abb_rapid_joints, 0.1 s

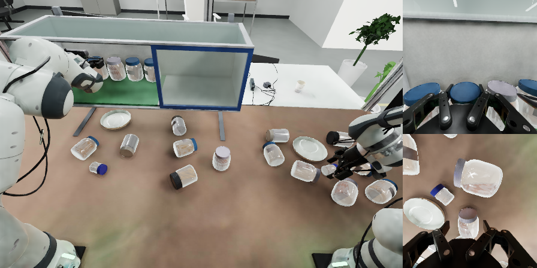R joints -14 -13 4 -164 44 152 64, 367 -561 112, 16 29 -94, -91 41 -3, 88. L joints -28 38 43 -91 -156 146 135, 875 616 360, 99 -7 -9, -7 -100 1, 70. Camera -144 34 822, 71 -1 -71, 2 -100 3
T_ROB_R: MoveAbsJ [-13.9,-12.5,4.2,-164.4,43.9,152.4,64.2], vmax, fine, tool0;
T_ROB_R: g_MoveTo 87.8;
T_ROB_L: MoveAbsJ [-28.0,38.3,42.6,-90.8,-155.9,145.9,135.0], vmax, fine, tool0;
T_ROB_L: g_MoveTo 70.1;

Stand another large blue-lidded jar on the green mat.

T_ROB_L: MoveAbsJ [-26.0,40.1,41.3,-89.0,-156.7,144.7,135.4], vmax, fine, tool0;
T_ROB_L: g_MoveTo 60.2;
